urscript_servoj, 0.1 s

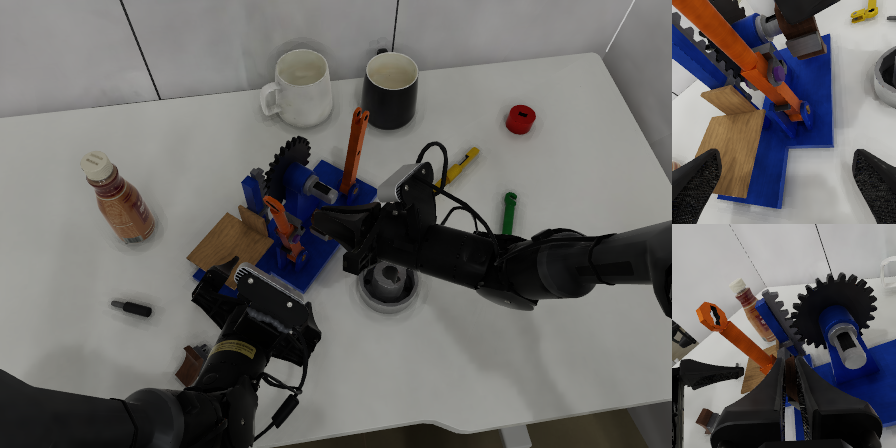R joints 25 111 -43 -38 -55 40, 354 -2 136, 50 83 -24, 71 -56 -43, 7. L joints -59 105 -31 -59 -46 52, 295 76 75, 82 -19 -55, -46 -79 -41, 100. Camera 24 15 687, 50 -4 -86, -8 -100 0
servoj([0.4430, 1.9424, -0.7458, -0.6562, -0.9553, 0.7033]) # right
rq_move(237) # right
servoj([-1.0314, 1.8309, -0.5397, -1.0291, -0.8114, 0.9011]) # left
rq_move(0) # left

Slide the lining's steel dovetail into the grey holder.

servoj([0.4471, 1.9571, -0.7523, -0.6586, -0.9686, 0.7157]) # right
rq_move(255) # right
servoj([-1.0361, 1.8343, -0.5402, -1.0285, -0.8204, 0.8996]) # left
